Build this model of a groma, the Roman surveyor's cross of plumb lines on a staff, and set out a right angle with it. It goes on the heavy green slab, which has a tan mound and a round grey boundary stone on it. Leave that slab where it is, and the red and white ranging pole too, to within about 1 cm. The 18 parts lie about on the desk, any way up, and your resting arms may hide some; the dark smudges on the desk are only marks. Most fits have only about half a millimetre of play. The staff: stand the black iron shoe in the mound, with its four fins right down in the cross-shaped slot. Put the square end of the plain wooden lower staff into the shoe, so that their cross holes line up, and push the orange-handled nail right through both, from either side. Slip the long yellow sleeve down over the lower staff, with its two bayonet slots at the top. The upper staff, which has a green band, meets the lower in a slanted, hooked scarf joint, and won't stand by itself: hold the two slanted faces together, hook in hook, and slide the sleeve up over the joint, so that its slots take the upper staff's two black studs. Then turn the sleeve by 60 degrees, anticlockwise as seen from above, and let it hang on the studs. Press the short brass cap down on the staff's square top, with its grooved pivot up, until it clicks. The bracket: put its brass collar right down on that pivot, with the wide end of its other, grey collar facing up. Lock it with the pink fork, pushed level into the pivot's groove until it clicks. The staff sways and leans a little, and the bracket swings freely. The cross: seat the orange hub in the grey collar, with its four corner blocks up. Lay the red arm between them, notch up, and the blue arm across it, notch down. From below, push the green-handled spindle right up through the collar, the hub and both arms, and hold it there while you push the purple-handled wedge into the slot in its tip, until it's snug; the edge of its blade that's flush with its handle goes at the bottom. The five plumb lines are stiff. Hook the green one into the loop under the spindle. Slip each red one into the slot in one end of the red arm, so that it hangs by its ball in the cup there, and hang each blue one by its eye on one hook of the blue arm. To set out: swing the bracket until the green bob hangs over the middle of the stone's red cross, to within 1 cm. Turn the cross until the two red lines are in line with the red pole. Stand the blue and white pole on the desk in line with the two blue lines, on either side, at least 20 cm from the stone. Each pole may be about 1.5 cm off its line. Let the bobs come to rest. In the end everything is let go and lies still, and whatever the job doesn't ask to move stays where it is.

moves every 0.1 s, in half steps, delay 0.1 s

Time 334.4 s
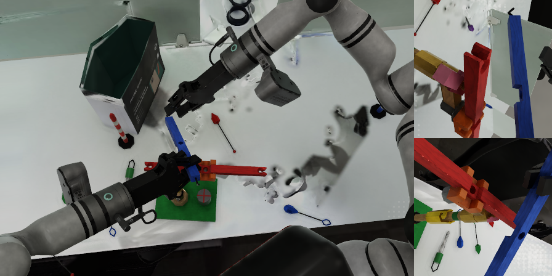C570 R487667323429562467444421475030e584636321 L499663297578535553502415553013e427644202

L497512484530518499490
L498512482531516497490
L498512482530516494490
L498510482532516495490
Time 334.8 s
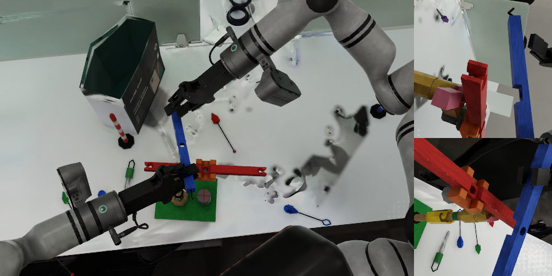C570 R487667323429562467444421475030e584636321 L498666293584523549508405530013e433654201

L498510482532514495490
L501512481530514494490
L502504488519510496490
L503500493508506497490
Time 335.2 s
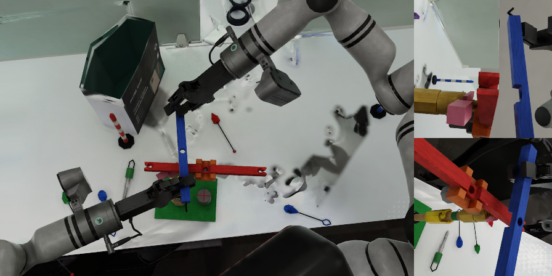C570 R486666323428562467444421475030e584636321 L497669290589511544508401508013e438660203

L500504496510504497490
L502506494508504497490
L502506494507504498490
L500508496507504498490
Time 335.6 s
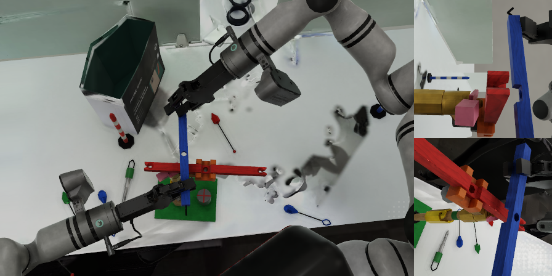C570 R486666323428562467444421475030e584636321 L497671289590508542507400503013e440661205

L499508497504502500490
hold
hold
hold
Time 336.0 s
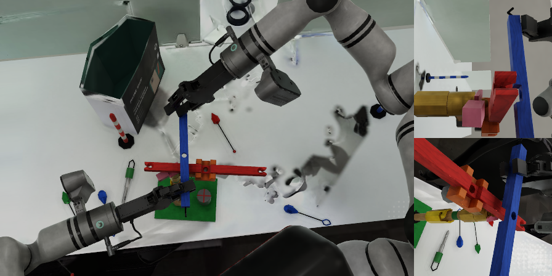C570 R486667323428562467444421475030e584636321 L497672289591506541507400500013e441662206

hold
R514486509
R527472519
R528450515502494507500 L525488486515502499490
R527436502503488514500 L549476474528504500490
R522448500502490511500 L546478475522504498490
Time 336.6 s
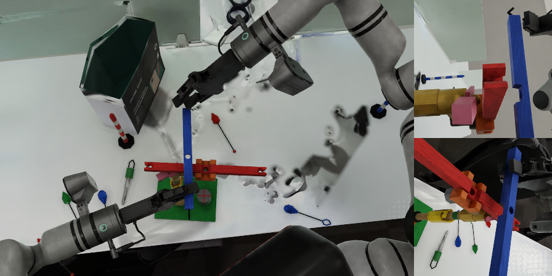C570 R491660325428560465447420473030e586633322 L500670287591504540508401492013e442664204

R519450494501488513500 L543478478522502500490
R519442488501484520500 L551474472528502500490
R517450489500488517500 L543478476524504498490
R517458489501488515500 L543480478523502500490
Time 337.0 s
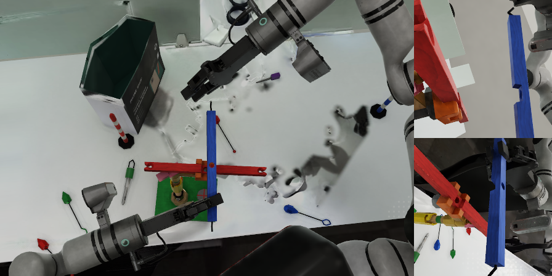C570 R495649323425551458460415467030e587631322 L510665281592496538507404473013e448669199

R522456487502484518500 L554474471528504500490
R517464489501486515500 L546478475522504498490
R518464486502484518500 L521492491509502499490
R521460484500482522500 L505498498
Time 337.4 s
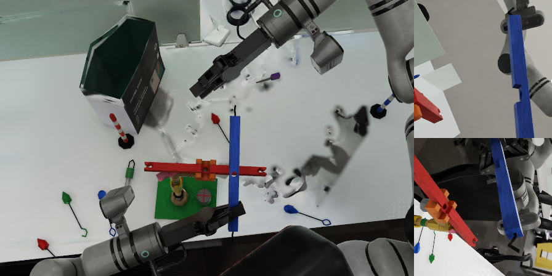C570 R499642321425543450474411462030e587630323 L519661277593490535506410458013e454673197

R515472489499488515500
R513480488501488513500
R516480487503486516500 Le487492495
R513482488499488515500 Le485492494
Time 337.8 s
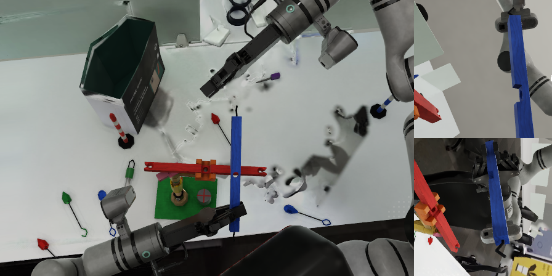C570 R503637318426535443489409459030e586630323 L519661277593490534506410457013e454673197

R508486490498492510500
R508490490501492509500
R510492491502490511500
R512492492500490511500
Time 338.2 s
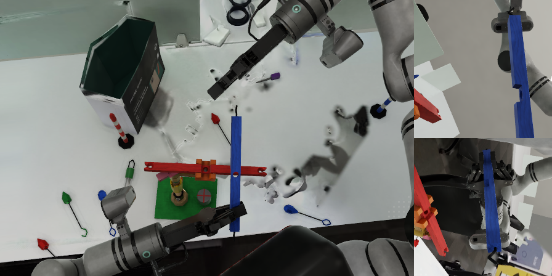C570 R505635316427529438499409459030e584630323 L519661277593490535506410458013e452672197

R510492491500490511500
R510492491500492511500
R505494493500496506500
hold
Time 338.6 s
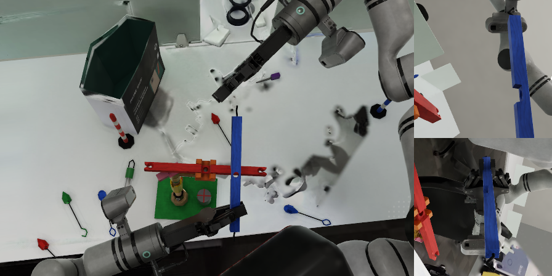C570 R507634314429524433508409458030e583630323 L519661277593490534506410457013e452672197

hold
hold
R530498505498502499500
R558500509496506499500
R560502510498508499500
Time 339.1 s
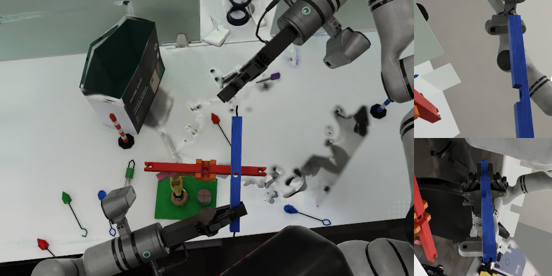C570 R511633315429523434508409460030e585631322 L519661277593490534506410457013e452672197

R544526496
R535550481501502498500
R524548481
R504540472501500498500e533530480
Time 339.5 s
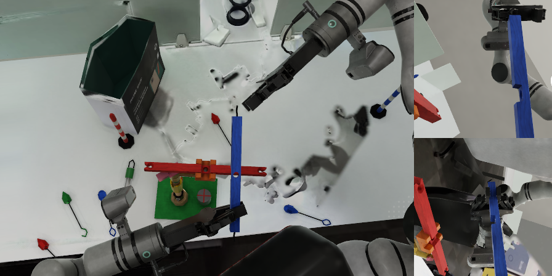C570 R519639313427524435506409459030e594636320 L519661277593490534506410457013e452672197

R491536462502498501500e527528480
R490534464500496500500
R491522477
R487514482
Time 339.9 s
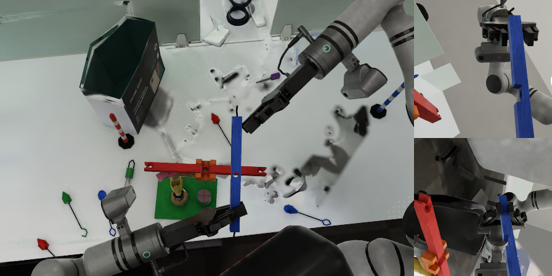C570 R519646306429524434507409459030e599643316 L519661277593490534506410457013e452672197

R483510483
R485510484
R488508487
R489508489
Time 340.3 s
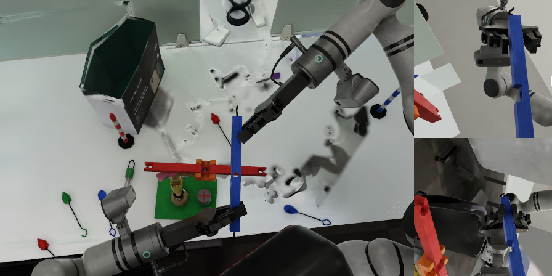C570 R516648303429524434507409459030e599645314 L519661277593490534506410457013e452672197

R489506489500498500500
R494504493
R491504495
R490504492
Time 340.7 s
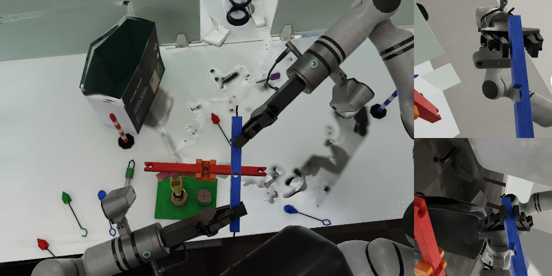C570 R514649301429524433508409459030e598647314 L519661277593490534506410457013e452672197

R490504492
R495502496500500500470
R498502499500502500470
R500502500500502500483
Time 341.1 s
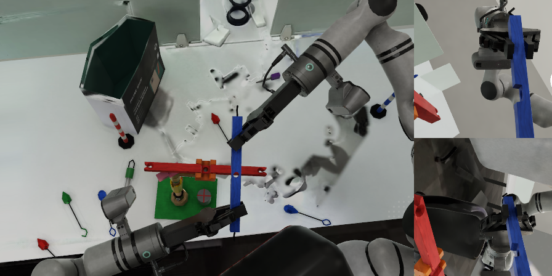C570 R513650300429524433508409459018e598647313 L519661276593490534506410457013e452672197

R500498500500500500487
R500498500500500500487
R500498500500500500487
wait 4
L497500501500498500516
L497500501500498500516
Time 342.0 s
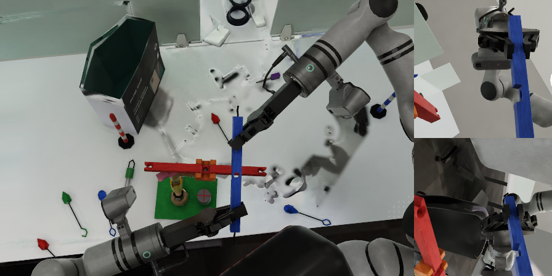C570 R513650300429525434507409459014e598648313 L519661276593490534506410457014e452672197

L500502500500500500513
hold
hold
hold
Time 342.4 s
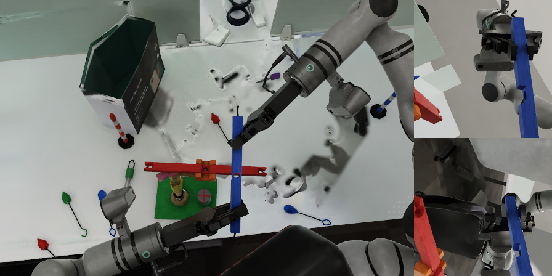C570 R513650300429524434507409459014e598648313 L519661277593490535506410458028e452672196

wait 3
L481500493
L463502486
L453506484
L455506483
L467488498484492496500
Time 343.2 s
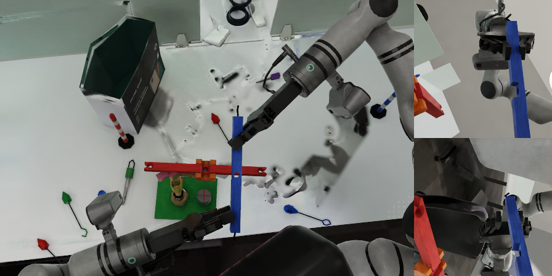C570 R513650300429524434507409459014e598648313 L512662274593490534506410457028e450670194

L476470512471486493500
L479464516468482494500
L479466516468482494500
R495514507490512503490 L479468516468482494500
